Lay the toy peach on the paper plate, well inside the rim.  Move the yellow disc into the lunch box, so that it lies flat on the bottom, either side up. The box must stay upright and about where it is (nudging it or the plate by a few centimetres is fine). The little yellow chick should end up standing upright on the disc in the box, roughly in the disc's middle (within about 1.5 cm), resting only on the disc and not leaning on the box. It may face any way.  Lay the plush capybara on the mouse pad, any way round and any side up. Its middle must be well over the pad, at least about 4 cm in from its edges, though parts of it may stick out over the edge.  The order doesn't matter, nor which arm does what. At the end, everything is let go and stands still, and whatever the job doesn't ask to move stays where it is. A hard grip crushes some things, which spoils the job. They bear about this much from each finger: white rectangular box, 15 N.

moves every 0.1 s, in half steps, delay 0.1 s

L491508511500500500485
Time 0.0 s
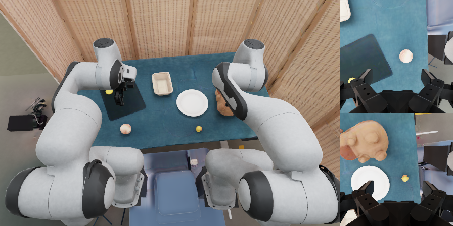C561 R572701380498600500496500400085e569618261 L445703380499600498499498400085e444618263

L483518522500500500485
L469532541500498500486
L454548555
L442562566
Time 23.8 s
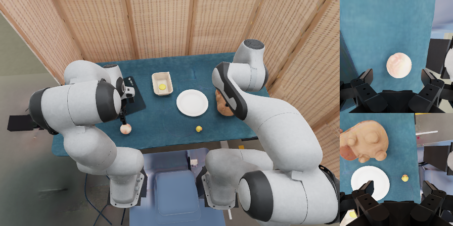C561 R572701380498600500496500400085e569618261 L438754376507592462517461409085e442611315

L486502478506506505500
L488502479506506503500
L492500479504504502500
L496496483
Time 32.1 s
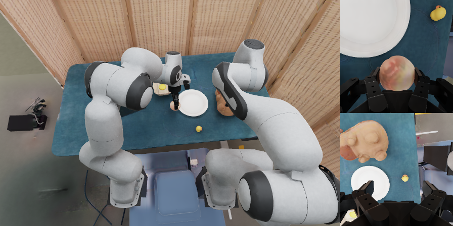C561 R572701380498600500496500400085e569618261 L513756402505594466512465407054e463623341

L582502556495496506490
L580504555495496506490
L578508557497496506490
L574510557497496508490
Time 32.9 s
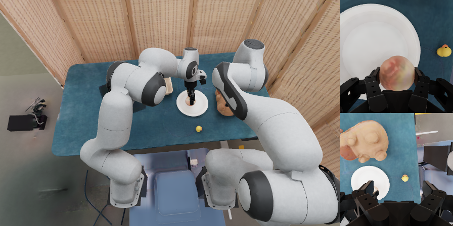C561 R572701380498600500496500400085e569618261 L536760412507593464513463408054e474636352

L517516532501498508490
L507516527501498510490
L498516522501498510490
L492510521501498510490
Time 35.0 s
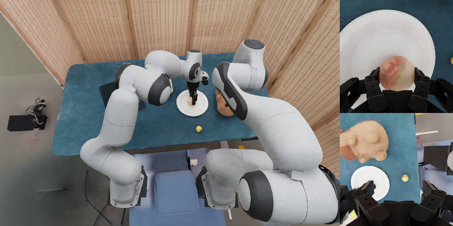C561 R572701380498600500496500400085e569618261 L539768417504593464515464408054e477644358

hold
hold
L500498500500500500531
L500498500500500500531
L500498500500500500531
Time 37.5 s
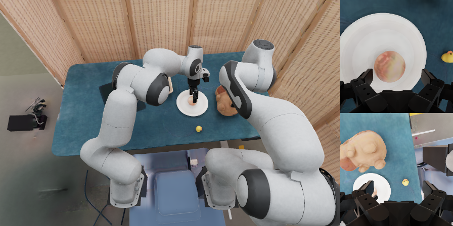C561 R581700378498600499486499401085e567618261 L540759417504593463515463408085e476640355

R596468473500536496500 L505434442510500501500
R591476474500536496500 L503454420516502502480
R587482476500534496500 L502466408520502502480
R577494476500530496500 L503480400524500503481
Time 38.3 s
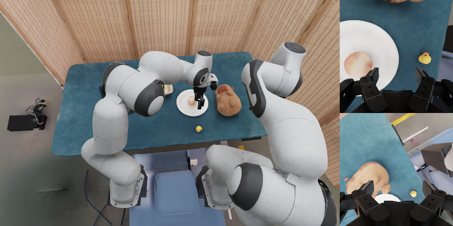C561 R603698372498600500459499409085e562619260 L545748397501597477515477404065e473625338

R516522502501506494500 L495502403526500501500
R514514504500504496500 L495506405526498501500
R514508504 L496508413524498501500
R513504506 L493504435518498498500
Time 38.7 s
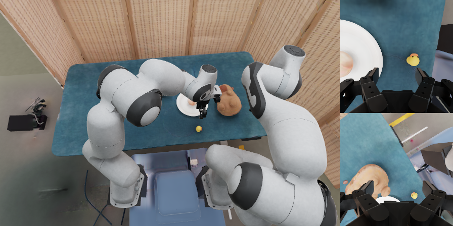C561 R603700371498600499457499410085e562619260 L546750383499599488516488402065e472620329

R513504506 L494506447516500498500
R514504504 L492508461514500498500
R510506503 L494510467512498497500
R506506501 L495510469510498497500
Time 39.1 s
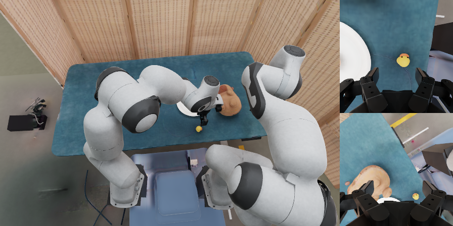C561 R604700372499600500456500410085e562619261 L547753375499600494515495401065e471618325

R504504502 L497504473508498497500
L496504481508500497500
L496504485506500497500
L495506489506500497500
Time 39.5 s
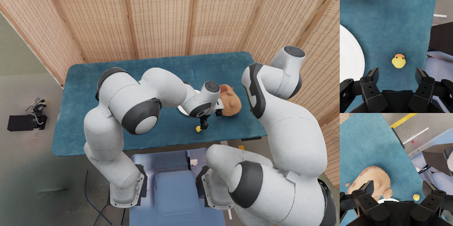C561 R605701372500600500456500410085e562619261 L547755372498600497515497401065e472618324

L495510489
L497512490
L497508492
L498506496
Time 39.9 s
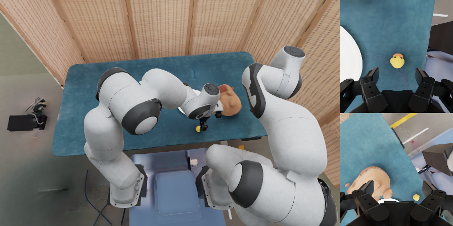C561 R605701372500600500456500410085e562618261 L547757371498600498515498401065e472618324

hold
hold
hold
hold
hold
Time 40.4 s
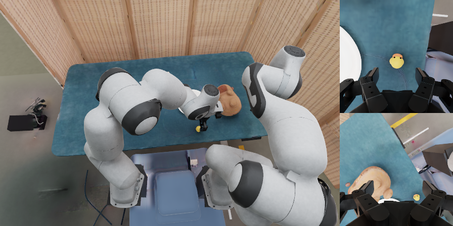C561 R605701372500600500456500410085e562618261 L547757370499600498515499401065e472618323

hold
hold
hold
hold
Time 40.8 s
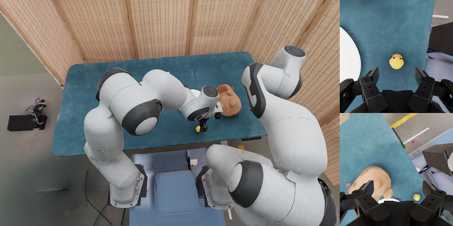C561 R605701372500600500456500410085e562618261 L547758370500600499515499401065e472618323

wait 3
L500508500
L500522500
L502538500
L502550498
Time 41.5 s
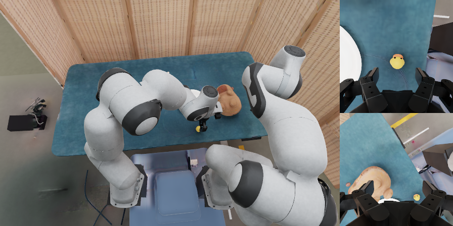C561 R605701372500600500456500410085e562618261 L546758370500600500515500401065e473618324

L506558499
L508558501
L510554503
L510548503
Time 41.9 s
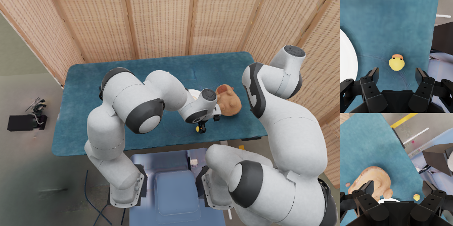C561 R605701372500600500456500410085e562618261 L546763370500600501515500401065e475620325

L511538505
L511534505
L513534506
L513536508
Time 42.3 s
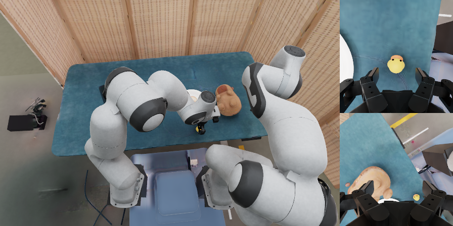C561 R605701372500600500456500410085e562618261 L545766369500600500515500401065e476621327

L513534508
L513530508
L513524508
L515520508
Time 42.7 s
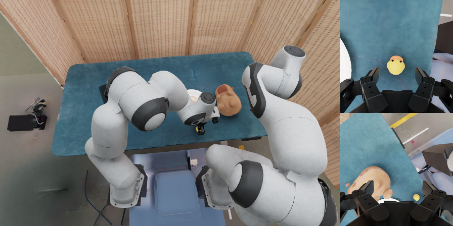C561 R605701372500600500456500410085e562618261 L545768369500600500515500401065e477622328

L515518508
L515518508
L511516507
L508510505
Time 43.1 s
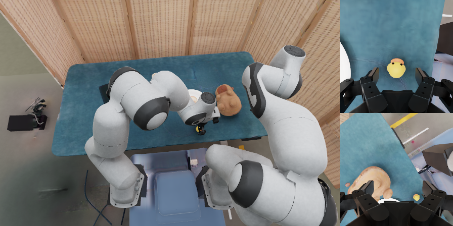C561 R605701372500600500456500410085e562618261 L546770370500600500515500401065e479623329

L504504502
hold
L498494500
L496492498
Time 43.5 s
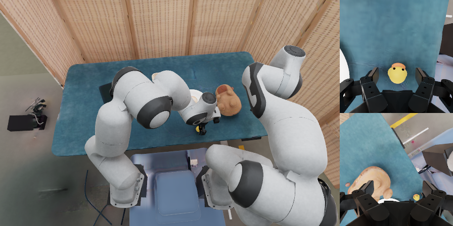C561 R605701372500600500456500410085e562618261 L548772371500600499516499401065e480624331

L496494498
L496494498
L496494498
L496494498
L496494498
L496494498
L496494498500500500460
L496494498500500500460
L494494497500500500460
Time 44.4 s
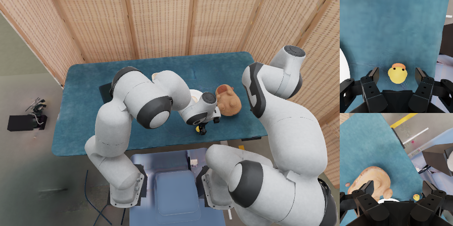C561 R605701372500600500456500410085e562618261 L548771371500600499516499401056e480624331

L494496495500500500460
L492498495500500502468
L494500495500500502471
L496502498500500502471
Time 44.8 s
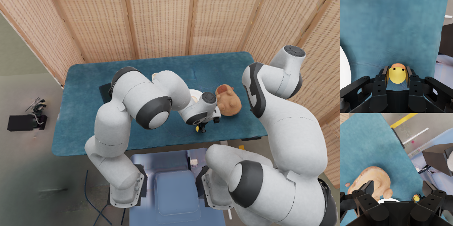C561 R605701372500600500456500410085e562618261 L547771371500600500515500401029e480624330

L498500500500500500471
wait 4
L500486500
L498474500
L495454506
L491438509
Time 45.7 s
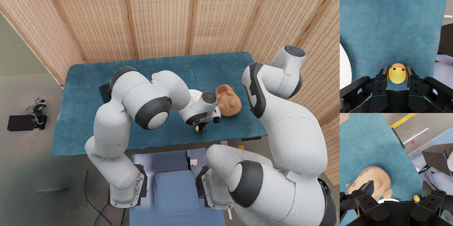C561 R605701372500600500456500410085e562618261 L547769371500600500515500401029e479623329

L479432526
L465434538
L456446551
L449458559494500499490
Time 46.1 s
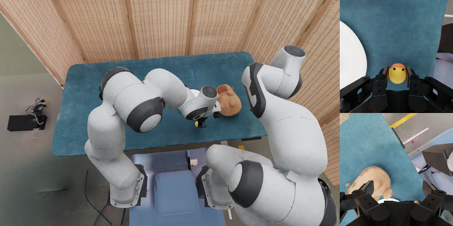C561 R605701372500600500456500410085e562618261 L545760375499600502516502401029e474619326

L449470563494500497490
L451478563494500497490
L454482565492502497490
L456482566492502497490
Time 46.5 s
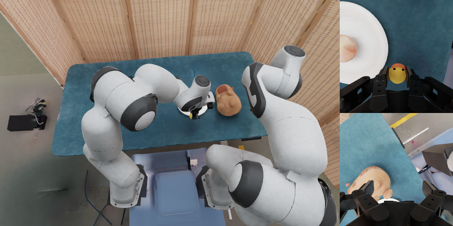C561 R605701372500600500456500410085e562618261 L536754386498600503517503401029e469617325

L458482568492502497490
L462482572494502495490
L463484574494502495490
L465486577494502495490
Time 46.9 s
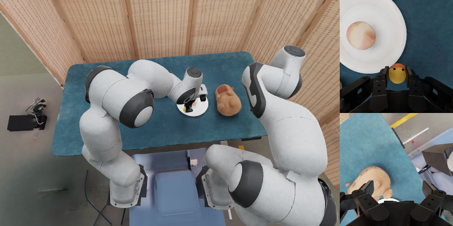C561 R605701372500600500456500410085e562618261 L527752396498600502517503401029e466617326

L465488577492502495490
L467490577492502495490
L467492579492502495490
L469496581492502495490
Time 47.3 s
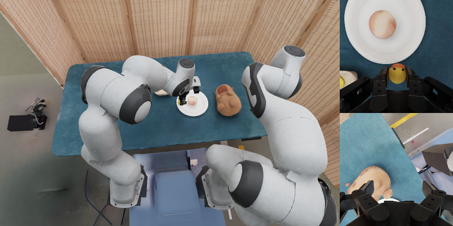C561 R605701372500600500456500410085e562618261 L518749406498600502517503402029e463617328

L469500583492504495490
L470506585492504495490
L472510587492502495490
L472514589492502495490
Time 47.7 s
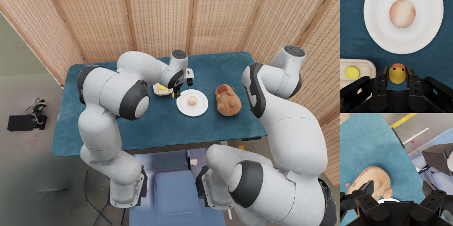C561 R605701372500600500456500410085e562618261 L510745417497600503517503401029e461617330

L474516590492502495490
L474516592493504493490
L472516591493504493490
L471518593493504493490
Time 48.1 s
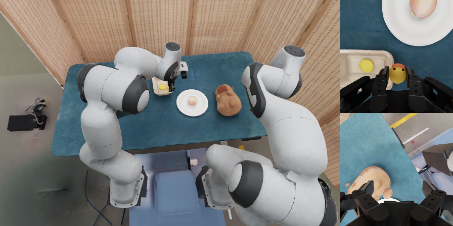C561 R605701372500600500456500410085e562618261 L502744428497600503517503402029e460619335

L469520593493502493490
L474524588493502493490
L488526571493502493490
L495530562493504493490
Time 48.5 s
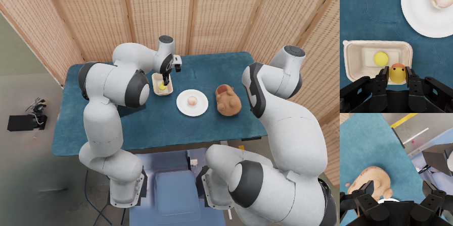C561 R605701372500600500456500410085e562618261 L494743439496600503517503402029e460622340

L500532554493504493490
L502532551493504493490
L501530548493504491490
L503528543495504491490
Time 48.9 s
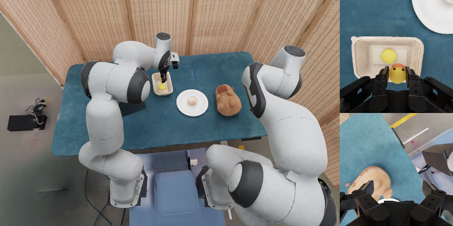C561 R605701372500600500456500410085e562618261 L491745444496600502517503402029e460624344

L506530537495502491490
L509534531495502491490
L511536529495502491490
L511538529495504491490
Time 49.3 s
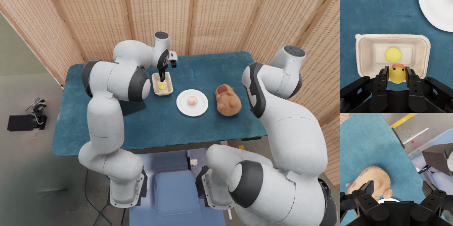C561 R605701372500600500456500410085e562618261 L489746447496600502517502402029e460626346

L511538529495504491490
L513534528495504491490
L515528526497504492490
L517524524497502492490
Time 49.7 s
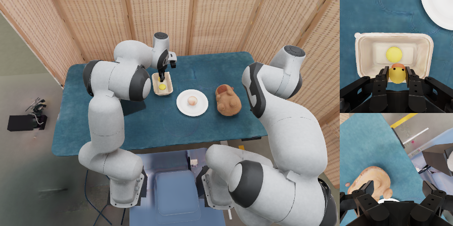C561 R605701372500600500456500410085e562618261 L489748448496600501517502401029e460627348

L518522522497502492490
L518522522497502492490
L516522520497502492490
L514522518497504494490
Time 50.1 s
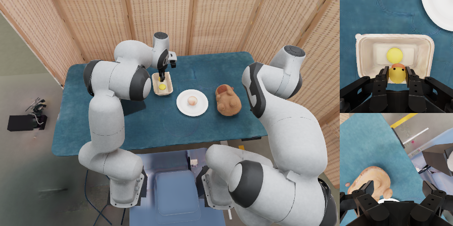C561 R605701372500600500456500410085e562618261 L489749449497600501517501401029e460628349

L508518515
L505510509
L504502502
L502494498
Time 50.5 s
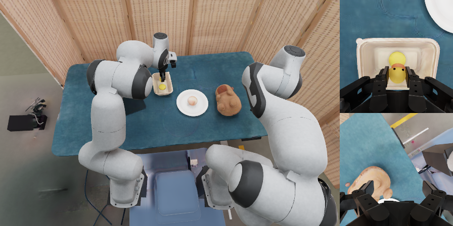C561 R605701372500600500456500410085e562618261 L490752451499600500516500401029e461630352

L503490494
L501492494
L499494492
L497494492
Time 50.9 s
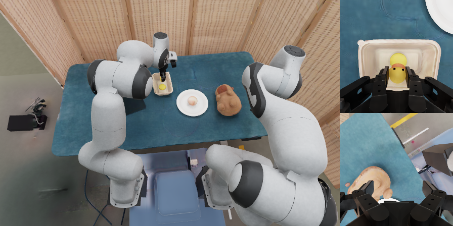C561 R605701372500600500456500410085e562618261 L491752452500600500515500401029e461631352

L497494492
L497494492
L497494494
L499494494
L499496494
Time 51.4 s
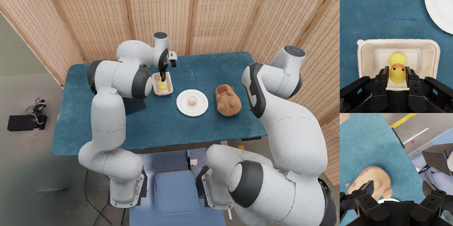C561 R605701372500600500456500410085e562618261 L491751451500600499515499401029e461631352

L499498494
L499502494
L497502494
L498502496
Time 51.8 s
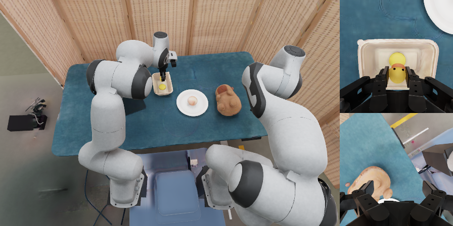C561 R605701372500600500456500410085e562618261 L491751451500600499515499401029e460630352

hold
hold
hold
hold
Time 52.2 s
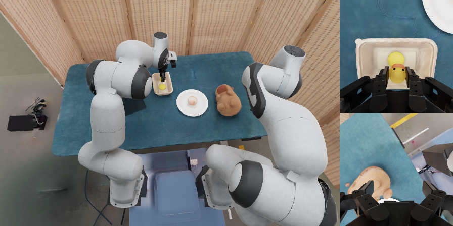C561 R605701372500600500456500410085e562618261 L491751450500600499515499401029e460630351

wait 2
L500518502
L500534502
L500554502
L500566504
L501572508
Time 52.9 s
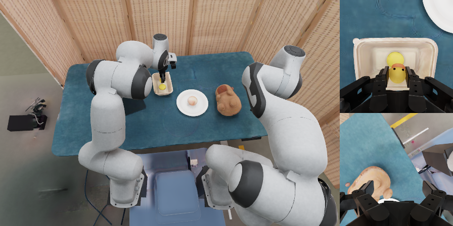C561 R605701372500600500456500410085e562618261 L490753449500600499515500401029e460630352

L503560512
L502554514
L504546517
L504542517
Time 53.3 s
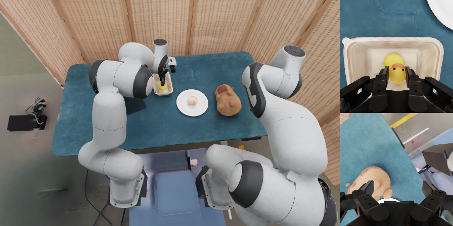C561 R605701372500600500456500410085e562618261 L490760449500600499515499401029e461633354

L504538517
L504538517
L504538517
L504538517
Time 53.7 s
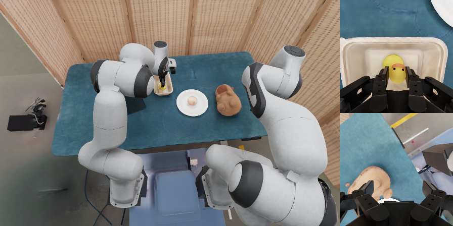C561 R605701372500600500456500410085e562618261 L490763449500600499515499401029e462634356

L504538517
L504532517
L504526517
L504522519
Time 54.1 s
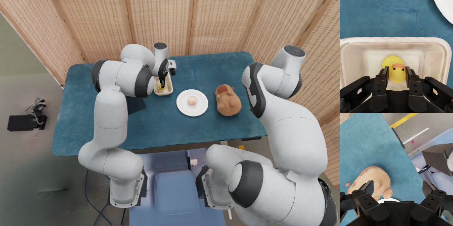C561 R605701372500600500456500410085e562618261 L490766448500600499515499401029e462635357

L504518519
L504516519
L504512517
L503508512
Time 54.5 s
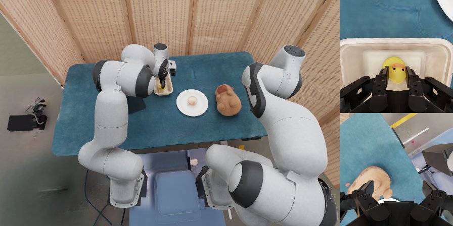C561 R605701372500600500456500410085e562618261 L490768449500600499515499401029e462636358

L501504508
hold
hold
hold
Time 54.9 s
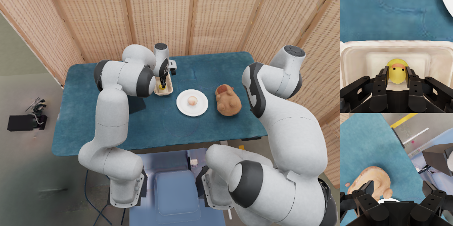C561 R605701372500600500456500410085e562618261 L491769451500600500515500401029e463638359

L498500496
L498500496
L498500496
L498500496
L498500496
L498500496
L498500496
L498500496500500500529
L498500496500500500529
L498500496500500500529
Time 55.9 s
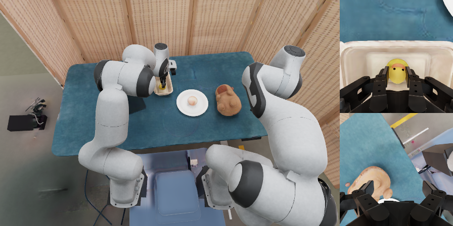C561 R605701372500600500456500410085e562618261 L491769451500600500515500401032e463638359

L498498496500500500522
L498498498500500500509
L498496498
L498496498
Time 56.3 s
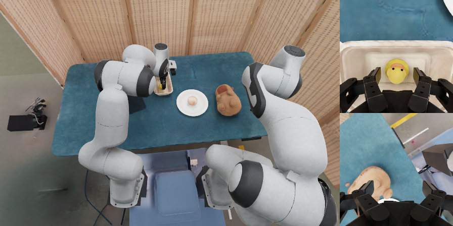C561 R605701372500600500456500410085e562618261 L491769451500600500516500401058e463638359

L498496498
L500496498
L500496498
L500496498
L500496498
L500496498
L500496498
L500496498
L500496498
L500496498
L500496498
L500496498
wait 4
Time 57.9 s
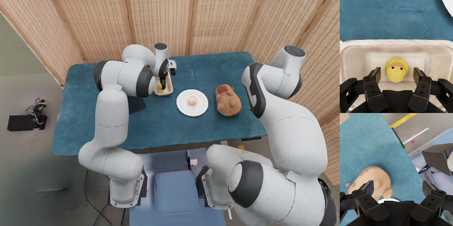C561 R605701372500600500456500410085e562618261 L490768451500600500516500401058e462637358

hold
L500486500
L500470500
L504444498
L506426497
L525418489
L542420483
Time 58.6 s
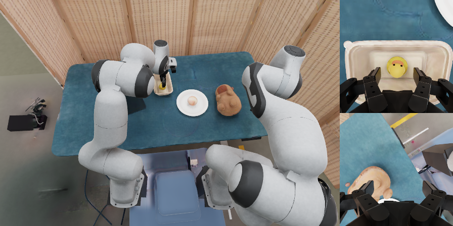C561 R605701372500600500456500410085e562618261 L491761451500600500515500401058e462635356

L563432477498504500492
L576446472498506500492
L582458471496510500492
L584466473496514500500
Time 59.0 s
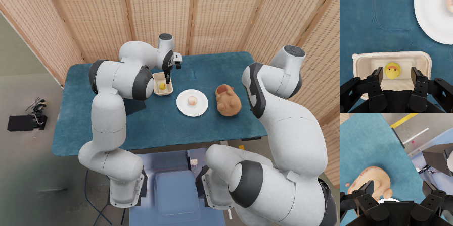C561 R605701372500600500456500410085e562618261 L500750448501600500511500401050e462630351

L583470477496516498500
L582470483496518498500
L584470487496522496500
L586470490496524496500
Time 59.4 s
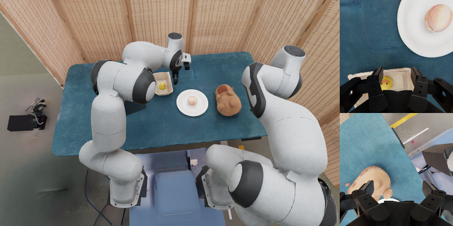C561 R605701372500600500456500410085e562618261 L513746443503600498502498400050e465628348

L588470490496524496500
L590472490494524495500
L594474490495524493500
L596478491495524493500
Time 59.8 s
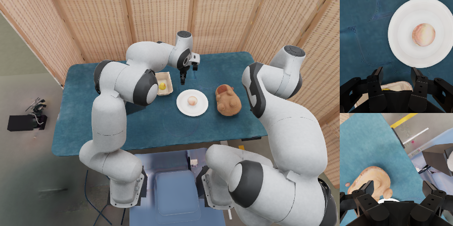C561 R605701372500600500456500410085e562618261 L525741439504600496489497401050e467628347

L598482491495524493500
L599486493495522491500
L601490493495522491500
L603492496495522491500
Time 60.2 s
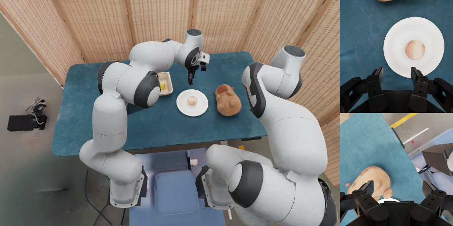C561 R605701372500600500456500410085e562618261 L537736434506600495477497403050e469629346

L605494496495524491500
L607494496493524491500
L607494496493524489500
L607492496493522489500
